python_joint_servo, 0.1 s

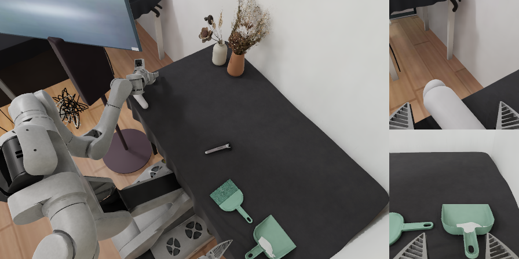R joints -154 -12 57 -155 50 -39 11, 330 -424 145, 85 0 -53, 0 -100 0, 68. L joints 78 -13 -28 -119 -20 59 49, 505 557 25, 41 65 -64, 86 -50 5, 104. Camera 150 -450 1113, 29 44 -85, 83 -55 0
right.servo_j([-2.684, -0.212, 0.992, -2.708, 0.877, -0.673, 0.199])
right.gripper.move(0.068)
left.servo_j([1.366, -0.219, -0.497, -2.072, -0.346, 1.028, 0.860])
left.gripper.move(0.104)

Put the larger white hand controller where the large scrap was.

right.gripper.move(0.070)
left.servo_j([1.369, -0.220, -0.498, -2.071, -0.350, 1.024, 0.855])
left.gripper.move(0.106)
